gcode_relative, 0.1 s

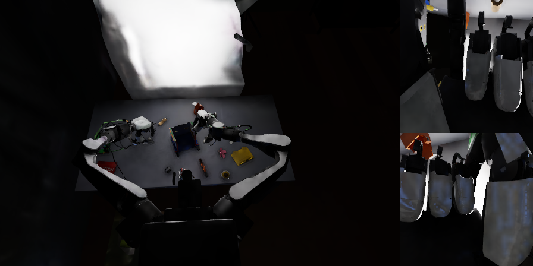R 441 -28 139, 0 89 -46, -95 14 27, 0, tips 40 85 66, 40 61 72, 24 76 9, 40 74 -4, 55 73 -17. L 448 230 30, -45 -55 -71, 77 -63 0, 35, tips 32 -102 74, 32 -40 76, 19 -71 12, 33 -72 -1, 47 -71 -13. Camera -169 -33 1194, 48 -3 -88, -4 -100 1

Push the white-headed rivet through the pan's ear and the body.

T1 G91 G1 X0.0 Y0.0 Z0.0 A0.1 B0.2 C0.0 S0.0
T2 G91 G1 X0.1 Y0.0 Z-2.0 A0.0 B0.0 C0.0 S41.4
